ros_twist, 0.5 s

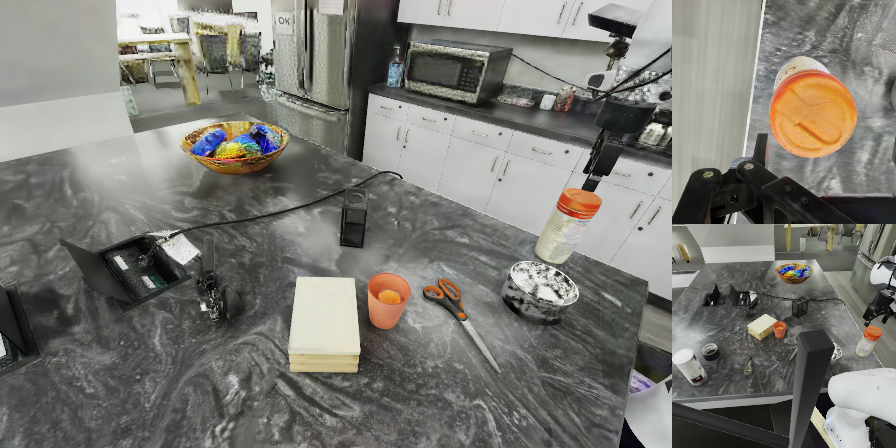R 268 -230 204, -1 -1 -100, 0 100 -1, 88. Camera 387 567 496, 43 -70 -57, -84 -55 4

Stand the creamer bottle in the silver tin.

twist: {linear: {x: -0.003, y: -0.014, z: -0.005}, angular: {x: 0.02, y: -0.02, z: 0.00}}
gripper: {position: 0.088}
